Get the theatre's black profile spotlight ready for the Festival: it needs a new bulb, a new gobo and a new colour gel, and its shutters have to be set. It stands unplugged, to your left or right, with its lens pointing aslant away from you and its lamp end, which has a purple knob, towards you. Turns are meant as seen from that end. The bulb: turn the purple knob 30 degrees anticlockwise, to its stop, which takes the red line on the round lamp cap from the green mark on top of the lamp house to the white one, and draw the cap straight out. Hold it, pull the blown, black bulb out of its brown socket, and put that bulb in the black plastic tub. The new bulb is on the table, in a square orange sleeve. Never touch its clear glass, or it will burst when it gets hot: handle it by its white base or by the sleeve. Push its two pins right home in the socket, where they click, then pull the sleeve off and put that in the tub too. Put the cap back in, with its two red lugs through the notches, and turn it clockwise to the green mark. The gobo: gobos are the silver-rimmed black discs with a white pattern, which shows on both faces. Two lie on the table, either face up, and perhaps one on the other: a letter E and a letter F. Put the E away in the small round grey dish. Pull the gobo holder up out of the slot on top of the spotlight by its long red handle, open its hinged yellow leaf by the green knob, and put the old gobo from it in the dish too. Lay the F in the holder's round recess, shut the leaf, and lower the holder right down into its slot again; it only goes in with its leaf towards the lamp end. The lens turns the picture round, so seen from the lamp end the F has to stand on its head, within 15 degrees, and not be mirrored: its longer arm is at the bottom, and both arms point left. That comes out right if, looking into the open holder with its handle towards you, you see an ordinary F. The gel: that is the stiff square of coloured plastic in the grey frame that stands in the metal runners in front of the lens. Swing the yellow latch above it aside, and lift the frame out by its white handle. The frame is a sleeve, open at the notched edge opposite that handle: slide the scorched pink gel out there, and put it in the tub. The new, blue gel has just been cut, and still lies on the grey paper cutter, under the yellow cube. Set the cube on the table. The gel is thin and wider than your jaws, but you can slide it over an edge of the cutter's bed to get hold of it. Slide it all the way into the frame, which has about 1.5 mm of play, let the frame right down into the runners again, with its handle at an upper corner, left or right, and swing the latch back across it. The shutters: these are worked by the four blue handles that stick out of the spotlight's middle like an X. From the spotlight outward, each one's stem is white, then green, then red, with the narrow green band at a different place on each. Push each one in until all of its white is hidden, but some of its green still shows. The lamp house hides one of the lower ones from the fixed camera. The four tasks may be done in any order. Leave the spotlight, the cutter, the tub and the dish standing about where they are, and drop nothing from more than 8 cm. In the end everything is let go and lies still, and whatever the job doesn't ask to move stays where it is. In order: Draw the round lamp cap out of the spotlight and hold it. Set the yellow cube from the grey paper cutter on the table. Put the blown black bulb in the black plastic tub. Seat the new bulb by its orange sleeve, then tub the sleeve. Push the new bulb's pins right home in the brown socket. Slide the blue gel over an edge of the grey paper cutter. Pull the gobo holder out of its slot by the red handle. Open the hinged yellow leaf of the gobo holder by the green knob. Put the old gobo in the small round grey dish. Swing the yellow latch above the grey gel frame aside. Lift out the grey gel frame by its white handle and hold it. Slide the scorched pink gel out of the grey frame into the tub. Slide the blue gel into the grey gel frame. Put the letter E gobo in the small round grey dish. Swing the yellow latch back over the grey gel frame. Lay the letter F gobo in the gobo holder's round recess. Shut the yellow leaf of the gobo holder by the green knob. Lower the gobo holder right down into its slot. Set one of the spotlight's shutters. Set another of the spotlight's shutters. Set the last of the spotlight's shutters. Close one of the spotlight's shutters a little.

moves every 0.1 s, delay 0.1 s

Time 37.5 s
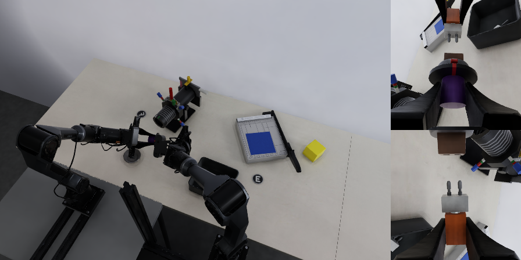C554 R493742409508578562517437576021 L463744417586547519483562424028

R483507506501497505490
R486506504500498503490
R490503502
R491501502
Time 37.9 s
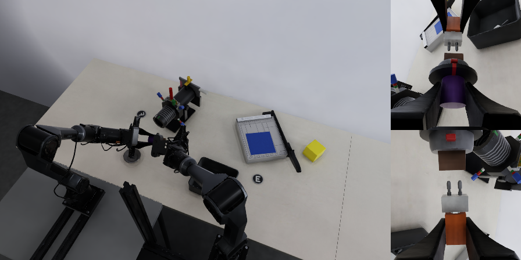C554 R490744410503577563518437576021 L463744417586547519483562424028

R492500502
R492500502
R492501502
R492501502
R494501501
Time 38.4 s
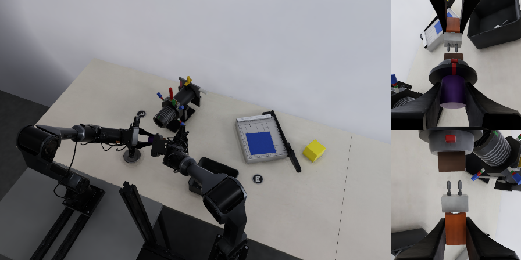C554 R490744410503577563518437576021 L463744417586547519483562424028

R495500500
R497500500
hold
hold
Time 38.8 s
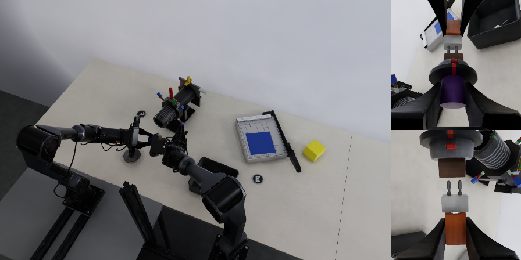C554 R489744411502577564518437576021 L463744417586547519483562424028

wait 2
R500501500
R499501500
R498501500
R497501500
R496500501
R495500501
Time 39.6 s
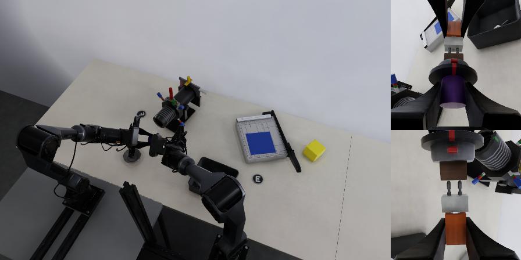C554 R488744411501577563519438576021 L463744417586547519483562424028

R495499501
R496499501
R498499501
hold
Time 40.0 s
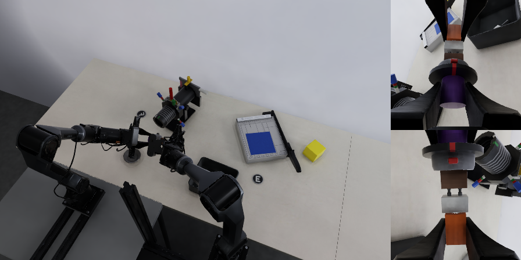C554 R486744411501577563519438576021 L463744417586547519483562424028

hold
hold
hold
R499499500
R497499500
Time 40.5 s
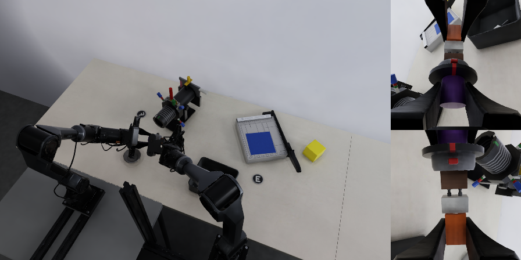C554 R486744411502577563519438576021 L463744417586547519483562424028

R495499501
R492499502
R492499502
R494499501
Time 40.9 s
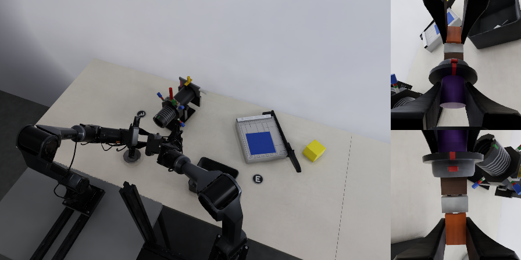C554 R484744412502577563519438576021 L463744417586547519483562424028

R496499501
R497499500
R497499500
R497499500
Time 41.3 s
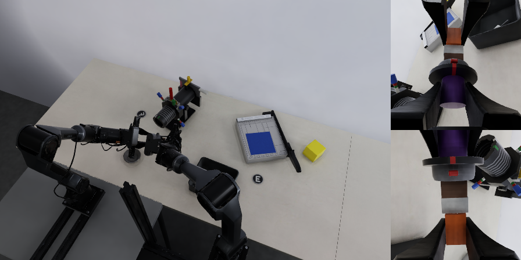C554 R484744412503578563519438576021 L463744417586547519483562424028

R497499500
R498499500
R498499500
R498499500
R498499500
R498499500
R498499500
R498499500
R498499500
R499498499500502498490
R500497497499505494490
R503496496498507492490
R507495494498507491490
R512495493499504494490
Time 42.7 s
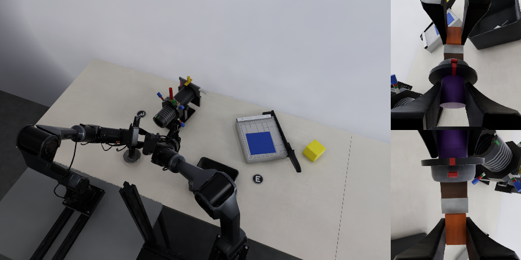C554 R484744411510578562519438576022 L463744416587546518483563424028

R517496493499503497490
R525498492499502498490 L499502501
R534498490499502497490 L498502502
R535499490499502497490 L497503503
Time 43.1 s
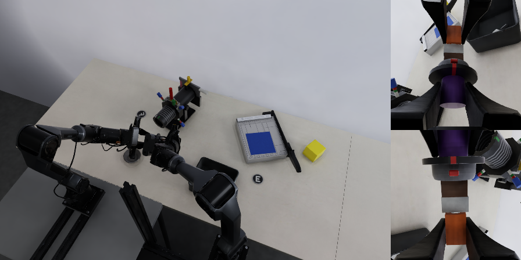C554 R485742409511578562519437576022 L464743415588545517482563424028

R535499492499503497490 L497503504
R526500495499502497490 L497503504
R519500497499502497490 L498502503
R514501498499502497490
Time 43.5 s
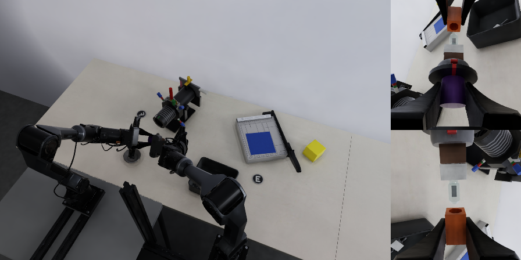C554 R492741407511578562519437575022 L462745417585548520482562424028

R514503498499502497490 L504495495499502497490
R514504498499503497490 L504495494499502497490
R514504498499502497490 L504495495499502497490
R512503499499502497490 L503497496
